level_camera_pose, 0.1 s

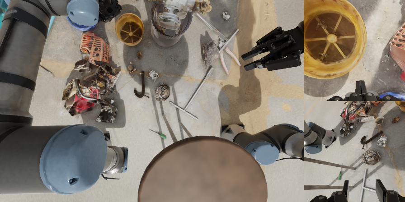R 301 387 75, -63 68 -37, 22 61 76, 44. L -186 647 322, -5 100 -4, -82 -6 -57, 4. Camera 761, 3 99 -12, 100 -3 0
R575597269437568463522561576044 L453662331495600496418494443004

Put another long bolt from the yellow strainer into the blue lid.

L429663341498600498419497442000
